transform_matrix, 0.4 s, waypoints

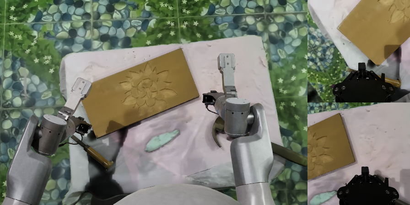R 444 -176 91, 47 6 -88, -1 -100 -8, 0. L 377 228 86, 32 -12 -94, -43 -90 -3, 0. Camera 127 17 1298, 24 -1 -97, -4 -100 0
right matrix: 0.881 -0.011 0.473 0.444 -0.047 -0.997 0.065 -0.176 0.471 -0.079 -0.879 0.091; gripper: 0.000
left matrix: 0.842 -0.430 0.325 0.377 -0.412 -0.902 -0.125 0.228 0.347 -0.029 -0.938 0.086; gripper: 0.000

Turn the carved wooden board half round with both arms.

right matrix: 0.934 -0.076 0.348 0.491 -0.101 -0.994 0.053 -0.152 0.342 -0.084 -0.936 0.051
left matrix: 0.831 -0.534 0.157 0.404 -0.525 -0.845 -0.101 0.238 0.187 0.001 -0.982 0.050
